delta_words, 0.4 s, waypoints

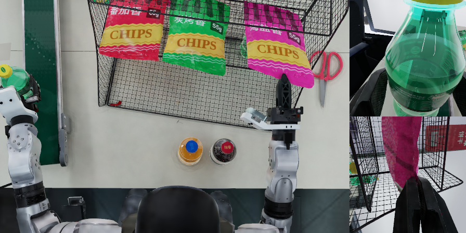R 232 730 250, 1 -19 98, 2 -98 -19, 0. L -374 816 274, -29 26 92, 95 -1 30, 61. Camera 995, 0 97 22, 100 0 0

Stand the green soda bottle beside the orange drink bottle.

R right 4 near 2 cw 1 L left 6 up 12 tipaway 2 ccw 1 tipleft 1 close 16
